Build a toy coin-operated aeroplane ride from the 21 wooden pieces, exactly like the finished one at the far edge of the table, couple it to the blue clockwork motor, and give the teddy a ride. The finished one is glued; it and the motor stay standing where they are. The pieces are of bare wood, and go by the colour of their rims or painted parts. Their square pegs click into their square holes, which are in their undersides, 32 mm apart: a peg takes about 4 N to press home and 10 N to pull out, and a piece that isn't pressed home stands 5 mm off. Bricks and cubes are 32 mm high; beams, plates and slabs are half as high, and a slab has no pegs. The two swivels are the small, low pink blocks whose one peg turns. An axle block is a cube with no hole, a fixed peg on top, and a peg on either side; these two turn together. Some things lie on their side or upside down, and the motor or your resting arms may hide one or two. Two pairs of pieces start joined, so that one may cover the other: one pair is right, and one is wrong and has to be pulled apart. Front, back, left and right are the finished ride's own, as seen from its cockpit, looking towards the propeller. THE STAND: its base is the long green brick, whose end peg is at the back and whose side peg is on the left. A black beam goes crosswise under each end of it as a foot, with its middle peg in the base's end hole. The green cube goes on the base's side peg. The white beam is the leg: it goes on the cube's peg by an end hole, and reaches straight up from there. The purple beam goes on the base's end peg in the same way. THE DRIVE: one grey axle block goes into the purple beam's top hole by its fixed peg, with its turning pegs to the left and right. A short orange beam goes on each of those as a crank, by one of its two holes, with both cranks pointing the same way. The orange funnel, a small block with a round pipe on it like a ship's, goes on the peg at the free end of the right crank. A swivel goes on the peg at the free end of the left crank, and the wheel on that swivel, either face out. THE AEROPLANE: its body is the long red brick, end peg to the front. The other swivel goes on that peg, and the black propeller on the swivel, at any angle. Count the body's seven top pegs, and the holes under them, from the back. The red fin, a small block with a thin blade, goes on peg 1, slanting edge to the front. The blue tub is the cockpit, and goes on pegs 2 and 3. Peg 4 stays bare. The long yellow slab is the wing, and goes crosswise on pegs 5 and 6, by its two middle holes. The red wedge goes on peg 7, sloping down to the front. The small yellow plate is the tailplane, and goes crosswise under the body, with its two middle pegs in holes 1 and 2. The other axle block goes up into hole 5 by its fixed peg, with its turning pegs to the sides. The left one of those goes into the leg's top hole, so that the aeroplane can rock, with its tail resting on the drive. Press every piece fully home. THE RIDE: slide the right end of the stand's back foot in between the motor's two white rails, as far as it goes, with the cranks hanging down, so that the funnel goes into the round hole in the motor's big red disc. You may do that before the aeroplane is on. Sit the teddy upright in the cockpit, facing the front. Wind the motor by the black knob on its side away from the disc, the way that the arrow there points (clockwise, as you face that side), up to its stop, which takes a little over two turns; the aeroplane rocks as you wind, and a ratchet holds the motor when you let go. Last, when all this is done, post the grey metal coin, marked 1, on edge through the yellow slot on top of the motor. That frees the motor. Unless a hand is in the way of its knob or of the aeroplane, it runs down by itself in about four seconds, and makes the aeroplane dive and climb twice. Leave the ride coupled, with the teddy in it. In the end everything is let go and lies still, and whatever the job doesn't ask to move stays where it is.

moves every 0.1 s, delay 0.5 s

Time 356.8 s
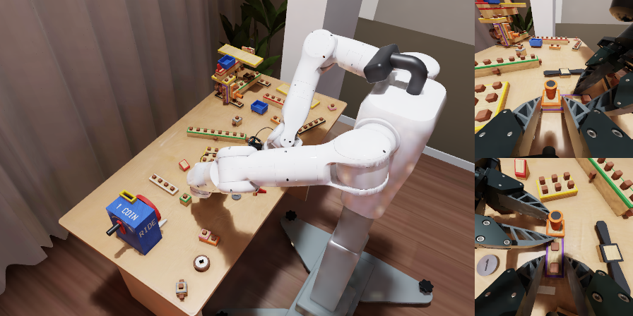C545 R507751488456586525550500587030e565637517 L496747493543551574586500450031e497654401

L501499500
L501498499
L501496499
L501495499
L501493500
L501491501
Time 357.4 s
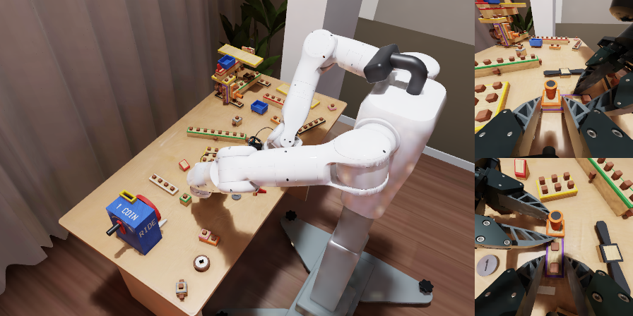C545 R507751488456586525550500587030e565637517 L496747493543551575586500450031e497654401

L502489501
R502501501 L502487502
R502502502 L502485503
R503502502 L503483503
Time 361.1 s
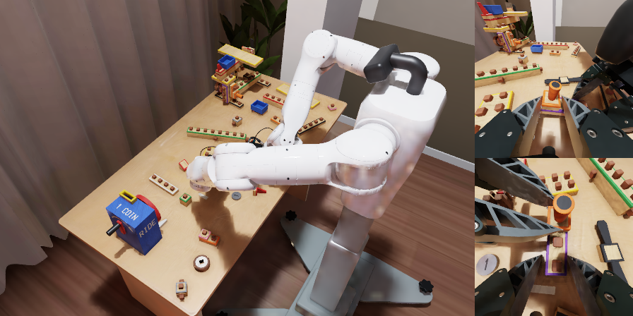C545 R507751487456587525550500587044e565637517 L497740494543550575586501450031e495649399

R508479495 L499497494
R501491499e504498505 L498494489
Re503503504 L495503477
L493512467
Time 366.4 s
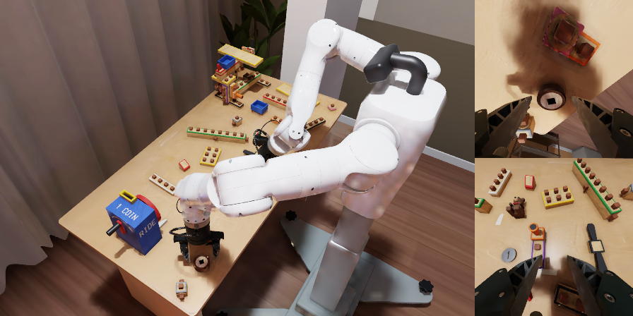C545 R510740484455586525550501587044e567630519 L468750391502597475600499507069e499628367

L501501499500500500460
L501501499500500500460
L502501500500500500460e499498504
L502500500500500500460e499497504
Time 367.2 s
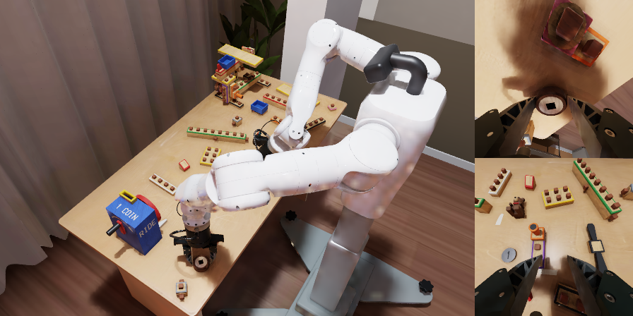C545 R510740484455586525550501587044e567630519 L467752390502597475600500507051e498628369

L501491500
L500481499
L497475504500506501490
L496474509500513501490
L498475519500520501490e503472515
L497475526500524501490e502471521
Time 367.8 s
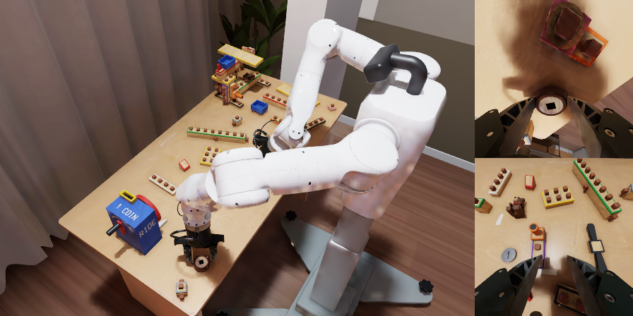C545 R510740484455586525550501587044e567630519 L468752390502597475600500507051e498626370

L498482531500526501490
L498490534500526501490
L501496534500524501490
L500498533500522501490
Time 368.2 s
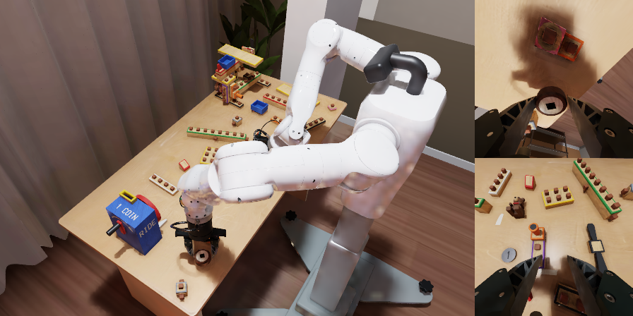C545 R510740484455586525550501587044e567630519 L469743392499597474600499494051e499620370

L500499526500518501490
L500499521500514501490
L500499512500507500490
L499499506
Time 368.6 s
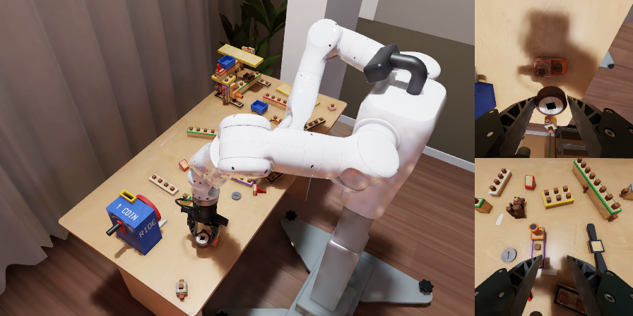C545 R510740484455586525550501587044e567630519 L468737404490597476591500459051e500612379

L498499502
L497499502
L497499502
L498499502
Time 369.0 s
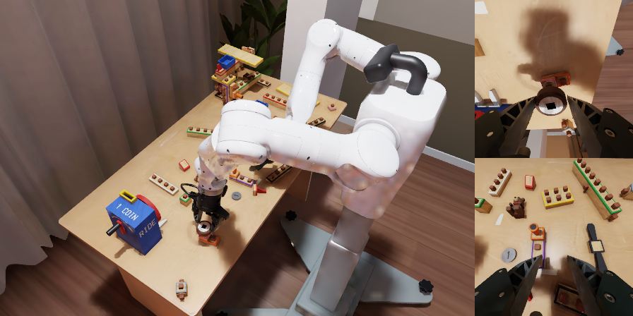C545 R510740484455586525550501587044e567630519 L469737414484597479580500440051e499611386

L499499502
hold
hold
hold
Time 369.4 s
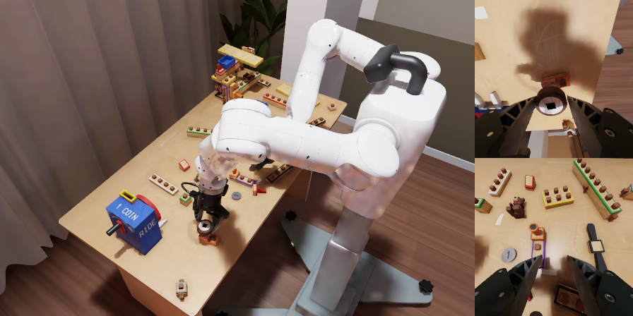C545 R510740484455586525550501587044e567630519 L469737414484597479579500439051e499611386

L499504500
L499508500500498500490
L500508499
L500506499
L500504499
L500504499
L500503500
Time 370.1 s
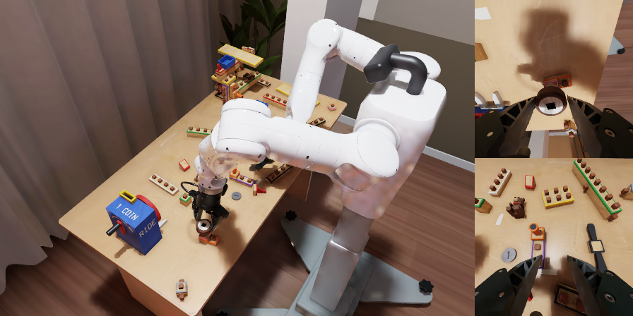C545 R510740484455586525550501587044e567630519 L469737415484597480579500439051e499611387

L501503500
L501503500
L500503500
L500502500
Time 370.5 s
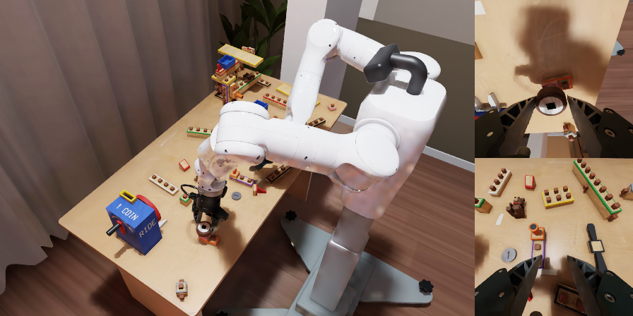C545 R510740484455586525550501587044e567630519 L469740414484597479580500440051e498613387

L500503500
L499503500
L500502500
hold
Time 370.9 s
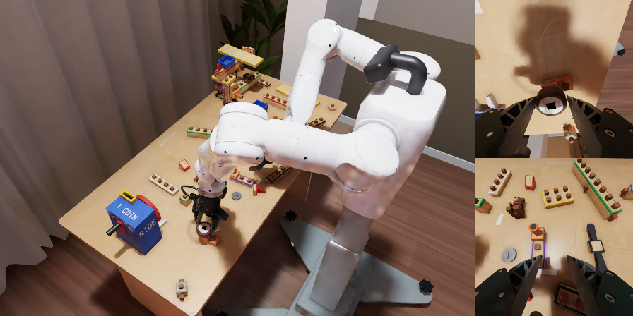C545 R510740484455586525550501587044e567630519 L469741414484597479580500440051e498614388

hold
hold
L500502500
L500503500
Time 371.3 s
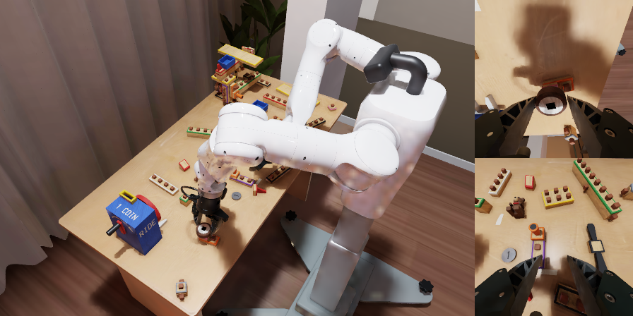C545 R510740484455586525550501587044e567630519 L468742414484597479580500440051e498614388

L500504500
L500505500
L501506500
L501505499
L501503499
L501503499
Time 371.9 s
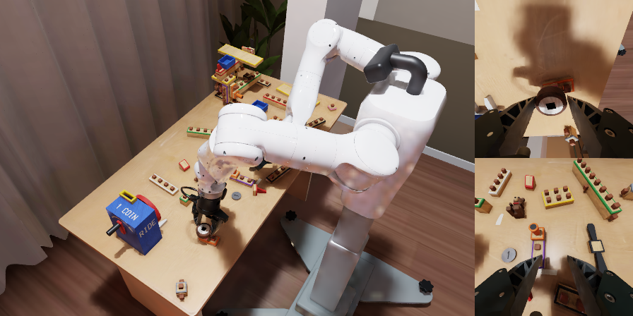C545 R510740484455586525550501587044e567630519 L468743414484597479580500440051e498615388

L501503499
L501503499
L501503499
L501503499
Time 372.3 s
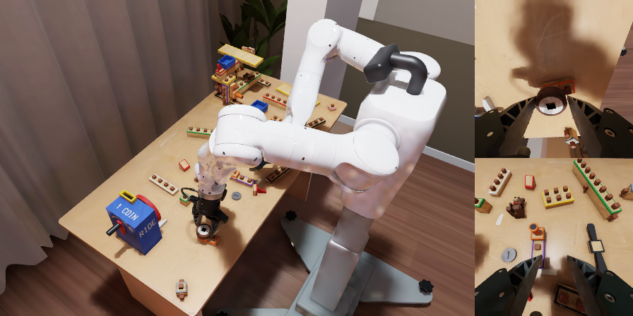C545 R510740484455586525550501587044e567630519 L468744415484596479580500440051e497616389

L501503499
L501503499
L501502499
L501502499
L501503499
L501503499
L501503499
L500501500
L499499500
L499500500500500500520
L499500500500500500520
L500500500500500501517
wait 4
R489500493497500495505
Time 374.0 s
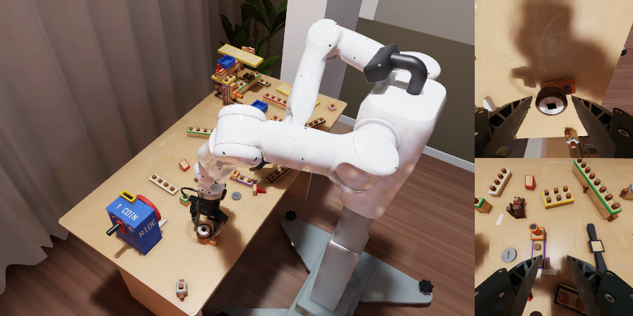C545 R510740484455586525550501587044e567630519 L468744415484596479580500440068e497616389

R477500486494500489505
R466497483493501489500
R466497482493501489500e491521490
R473499485495501491500e493525492
R479501488495501492500
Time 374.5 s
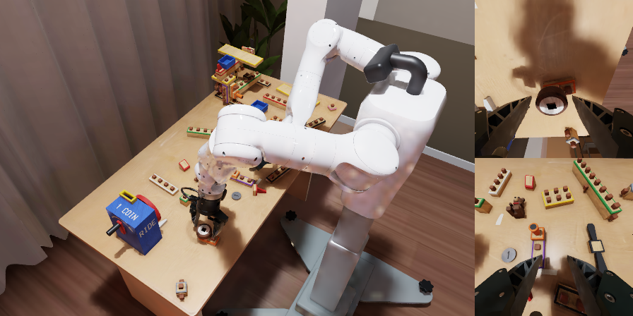C545 R510740484455586525550501587044e567630519 L468744415484596479580501440069e497616389

R490502492497501495500
R494499497e499507499
Re502505502
hold
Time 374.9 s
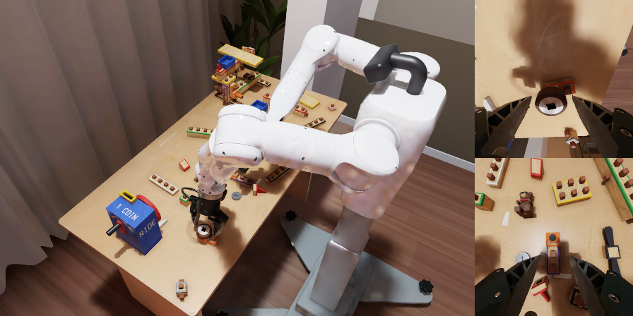C545 R501740479471594517549499587048e564634516 L468744415484596479580501440069e497616389

hold
hold
R500496506499498501500
R501491512499497501500
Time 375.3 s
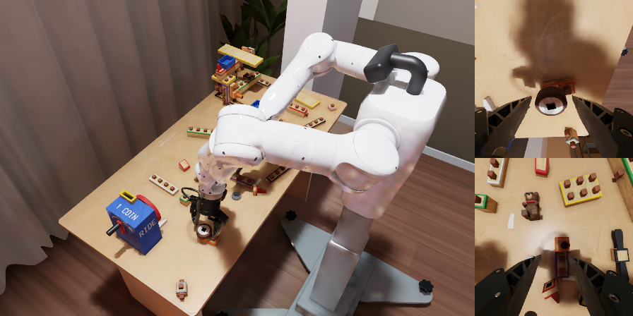C545 R496740475478597514550499586048e562639513 L468744415484596479580501440069e497616389

R501490515499497501500
R500491513e512504515
R500495508e508508510
hold
R502500499
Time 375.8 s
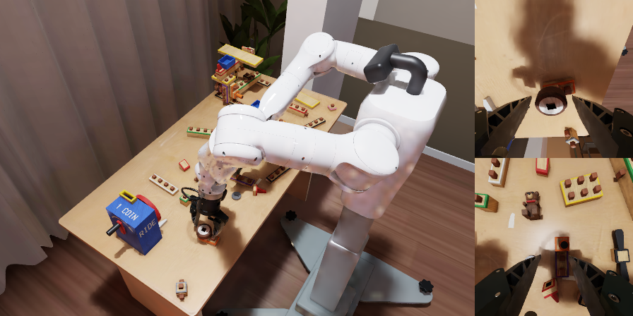C545 R496739476477597512549500587048e563640515 L468744415484596479580501440069e497616389

hold
hold
hold
hold
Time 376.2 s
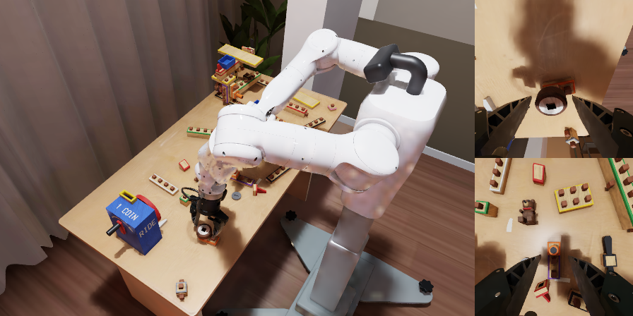C545 R496736481476596511547501588048e567639519 L468744415484596479580501440069e497616389

R499507500500499500500
R497514501
R497519501501498500500
R498520501
R498520500e499517496
R497520501e499518496
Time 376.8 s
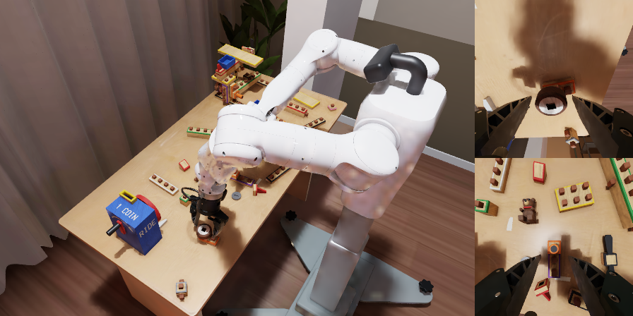C545 R496736481476597511547501588048e567640519 L468744415484596479580501440069e497616389

R498516500
R498512500
R499507500
R500505500
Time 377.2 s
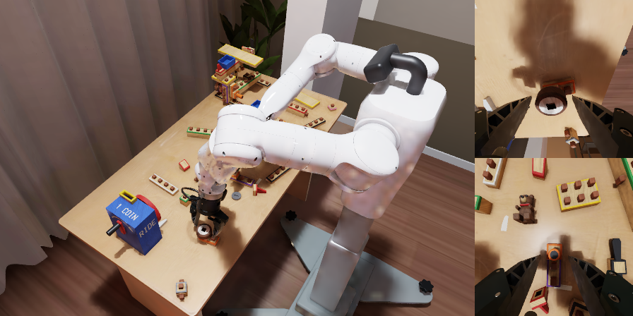C545 R495743481475596512545501589048e566643518 L468744415484596479580501440069e497616389

R500502499500499500460
R500502499500499500460
R500501499500500500465
R500501500500500500470
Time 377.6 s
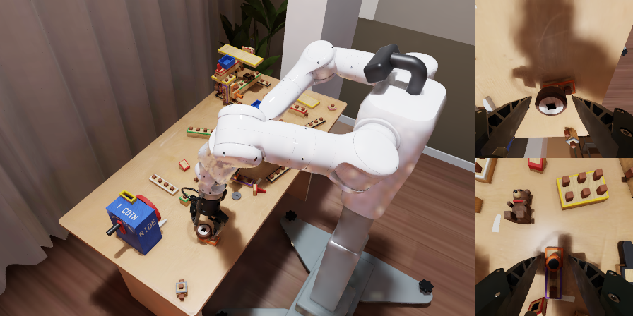C545 R494748482476596511545501589048e566648517 L468744415484596479580501440069e497616389

R500501500500500500470
R500501500500500500470
hold
hold
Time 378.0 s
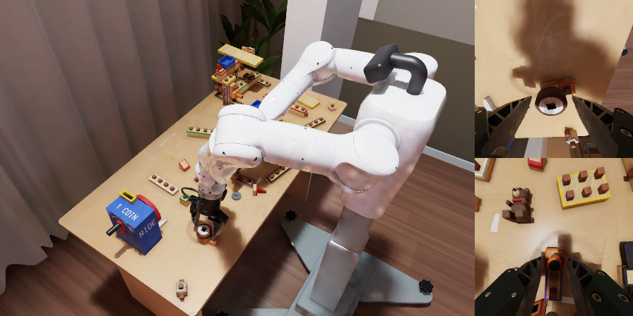C545 R493749482476596511545501589030e566648516 L468744415484596479580501440069e497616389

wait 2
R501490500
R500479500
R509478518500502501490
R517482534500503501490
R527491549500505500490
R531495554501506500490e541499537
R534498558501507500490e546503536
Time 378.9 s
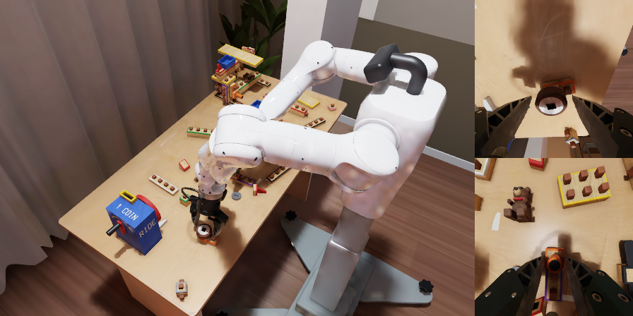C545 R494747481476596511544501590030e566647517 L468744415484596479580501440069e497616389

R535500555499507500490
R535499555499507500490
R535499556500507500490
R534498557500507500490
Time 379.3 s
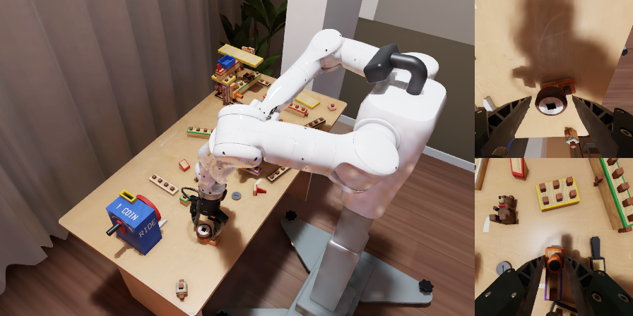C545 R502742495476596512548501588030e575642527 L468744415484596479580501440069e497616389

R535498557500507500490e549502516
R534498557501507500490e549504512
R535499555500507500490
R533499553500506500490
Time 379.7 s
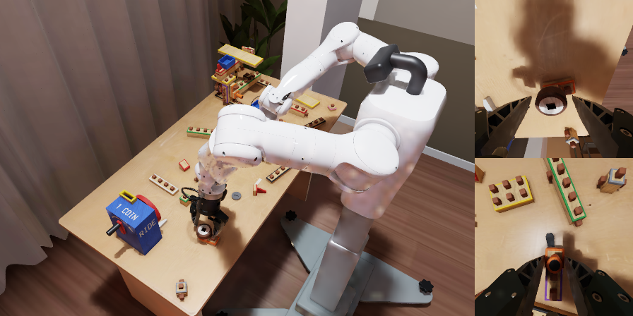C545 R514742513477596514554501584030e590642538 L468744415484596479580501440069e497616389

R532499554500507501490
R527499546500506501490
R524498539501505500490
R517498528501504500490
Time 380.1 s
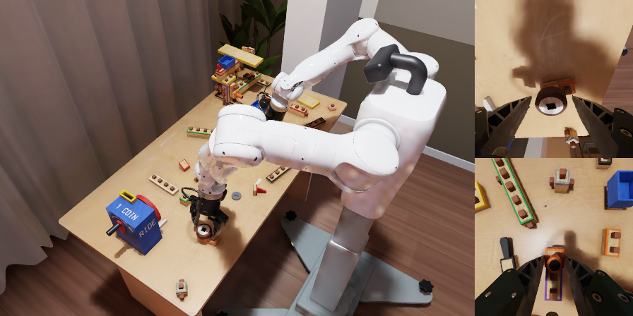C545 R529742537479596516561500579030e610642544 L468744415484596479580501440069e497616389

R513498523500503500490e514504499
R506498512e509505499
R501499505
R500499501
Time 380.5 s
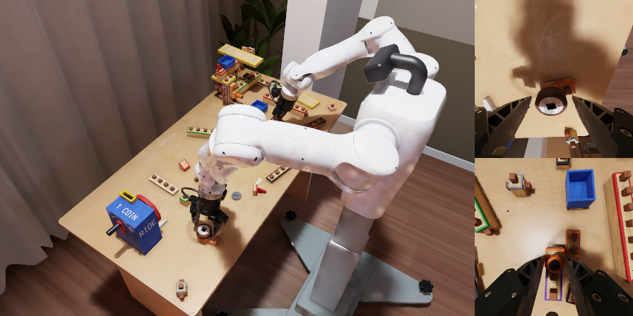C545 R541742556480597517567501574030e623641545 L468744415484596479580501440069e497616389

R500498502
R499498501
R499498501
R499499501
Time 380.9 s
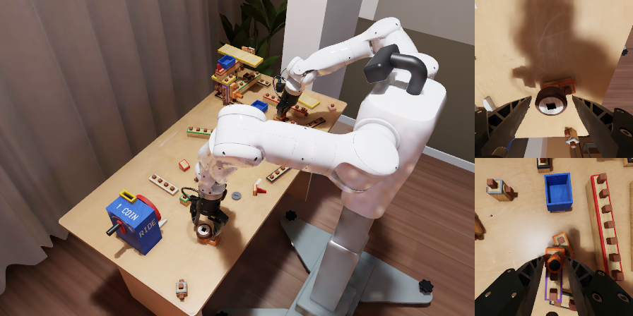C545 R545742563481597518569500572030e628642545 L468744415484596479580501440069e497616389

hold
hold
R503502485
R506504468
R510507447
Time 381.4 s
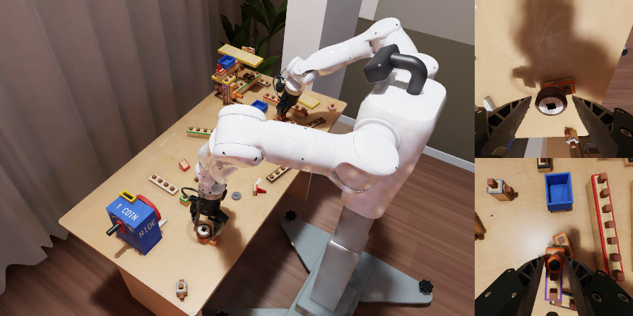C545 R545742563481597518569500572030e628642545 L468744415484596479580501440069e497616389

R513510438
R515512433
R515512434
R513511443e496514499
R510511452e494516498
R506514469
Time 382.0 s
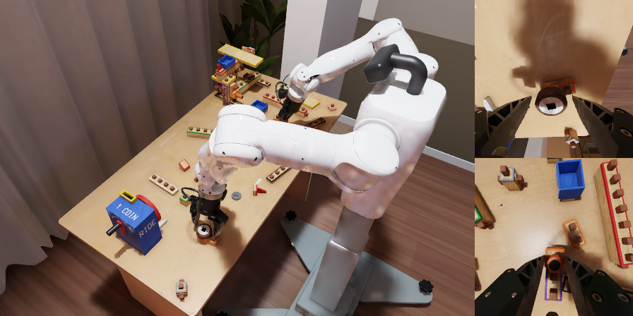C545 R547743549480596519570500572030e629643545 L468744415484596479580501440069e497616389

R504517481
R502513493
R500500500
R500500500500500500490
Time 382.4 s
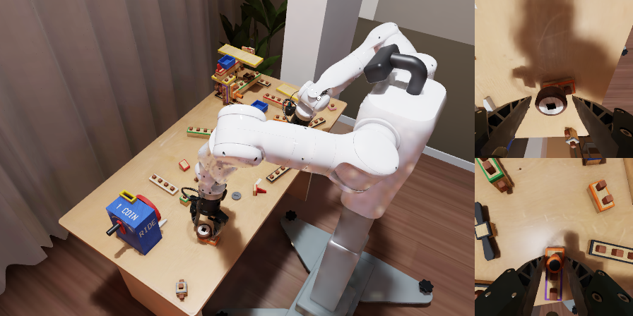C545 R552747527481596519570500572030e628646545 L468744415484596479580501440069e497616389

R500498499
R500497499
R499498499
R501508495
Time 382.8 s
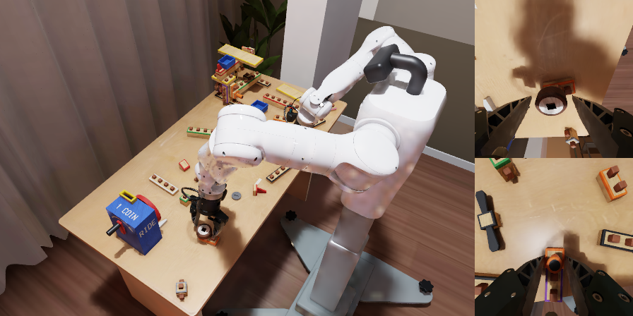C545 R553749522480596519570500572031e627649544 L468744415484596479580501440069e497616389

R503516490498499499490
R504514491498499499514
R500500500500500500510
R500500500500500500507
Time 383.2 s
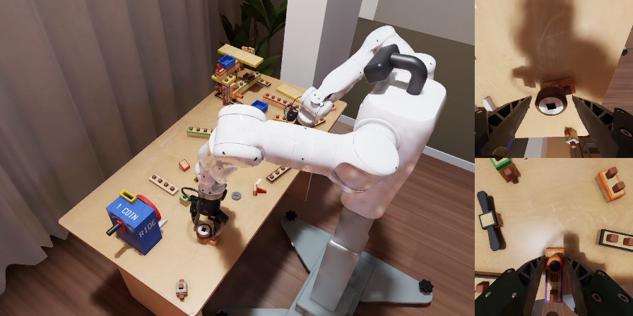C545 R553748522480596519570500572030e627649544 L468744415484596479580501440069e497616389

R498498501
hold
R505497494499499499500 L502489502
R509493489498499499500 L503479505
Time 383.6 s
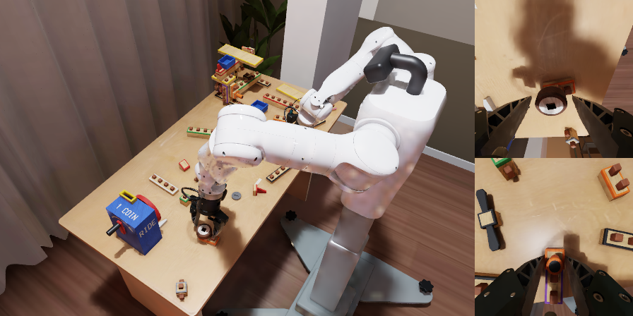C545 R553750521480596519570500572036e627650544 L468744415484596479580501440069e497616389

R503480499498497499500 L512475518503500498480
R494468513500495500500 L521476528506501495480
R478466533502494503500 L532486542509502493488
R471471543501492503500 L537495550511502491500
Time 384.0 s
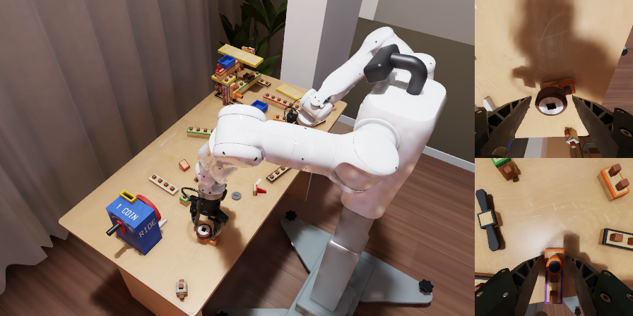C545 R553749521479596519569500572039e627649544 L468743415484596479580501440069e497615389

R473478543501494503500 L542502552512503490500
R477482537502495503500 L541504551512503490500e493518501
R484488526501496501500 L543505551512502490500e492522502
R486490521501497501500e499502500 L543505551512501489500
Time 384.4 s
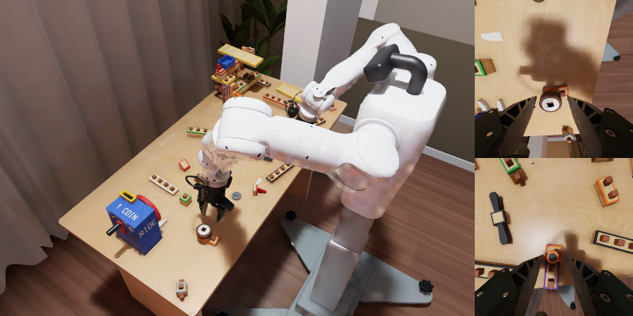C545 R553741523480596517565501576039e630646544 L475735423488598484580500440051e499610387

R498499518504496508510e519506497 L543504551512502489500
R510509518506496514510 L541504551512503490500
R526519519507496516506 L541505551511502490500
R529521523509495518500 L542505551511502490500e495530516
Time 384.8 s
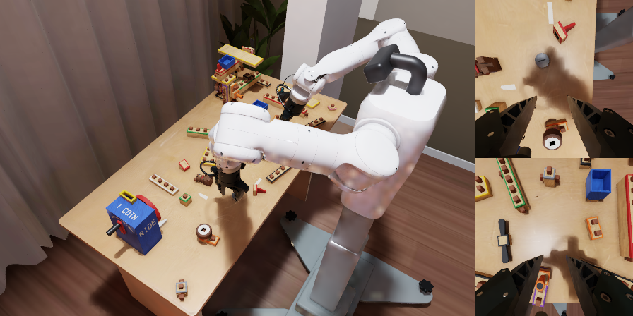C545 R544733538475596516557501582039e632642545 L491735444501600501578500438050e498614389

R533524524509496519500 L542505551512502490500e496533516
R534524525509496519500 L543505551512502489500
R533524524509496516500 L543505550511502489500
R531524522508496514500 L542505551512502490500
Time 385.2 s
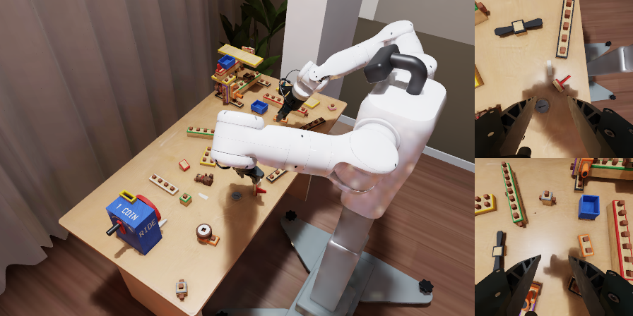C545 R541731545463591520552502586048e638643543 L506736462515598517577499436050e496621392

R523520516506496512500 L541505549511502490500
R520518513505497509500 L541505547511502490500e508537523
R510511505502498504500 L534504540509502492500e508534518
R506508500 L529504532507501493500
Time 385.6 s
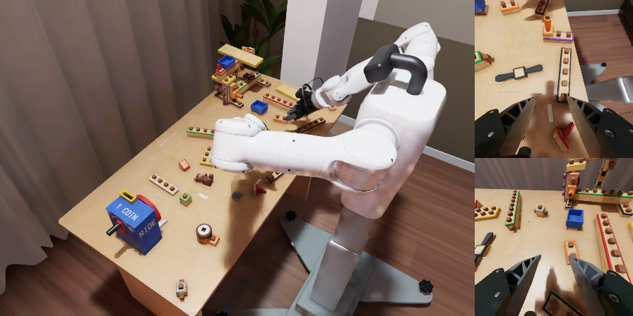C545 R550738557432567530543503590048e654643538 L524737486531589534575499434050e495633401

R501502498 L521502525506501495500
R500501498 L516502519504501496500
L508502510
L503501504
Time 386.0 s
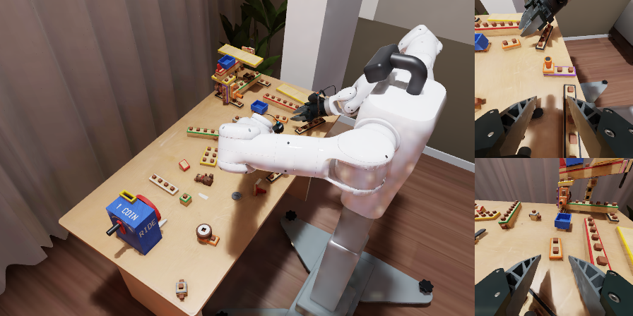C545 R558743564420551532538502592048e655645537 L540739505543578546573500432050e497644411

hold
hold
hold
hold
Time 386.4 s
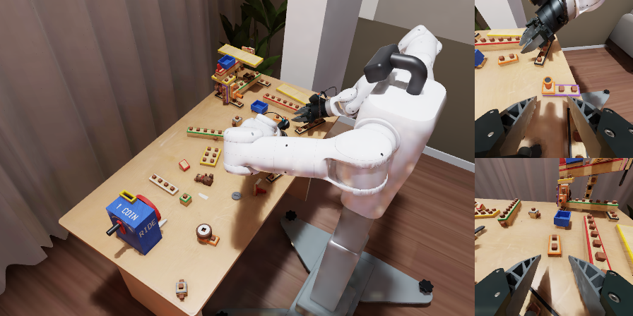C545 R558744564420552531538502593048e655645537 L548739514548571551572500431050e500651416

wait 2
L498497500504500496500
L497494500508500492500
L493496499509500491500
L493495499509500491500
L494496500508500492500
L495498499507500494500
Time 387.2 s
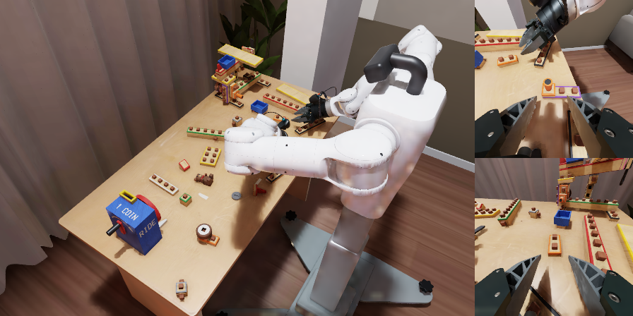C545 R558744564420552531538502593048e655645537 L549739515550570552572500430050e500653416

L497500499503499497500
L497501499
hold
hold
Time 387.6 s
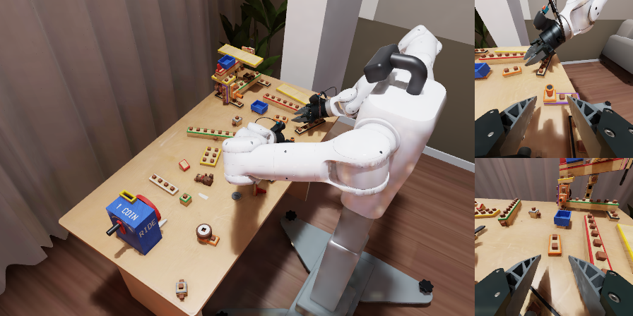C545 R558744564420552531538502593048e655645537 L547736515559555559571500430050e500656412

hold
L502509503
L506518506
L509524507
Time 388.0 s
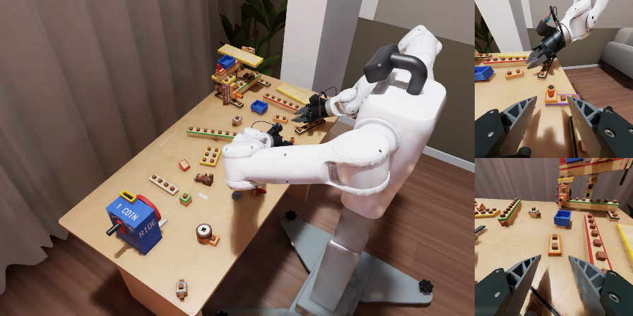C545 R558744564420552531538502593048e655645537 L546735515561550562571500430050e500659410

L509526507
L510521508
L512515509
L510509508
L508507507
L504505504
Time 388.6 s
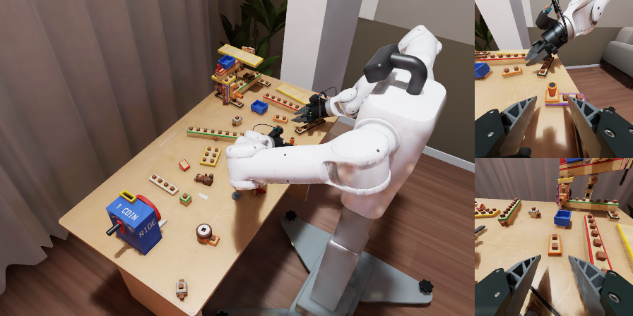C545 R558744564420552531538502593048e655645537 L548742518560550562572500430050e502663413

L503505500
L502503499500500501460
L501503499500501501460
L502502498499501500464
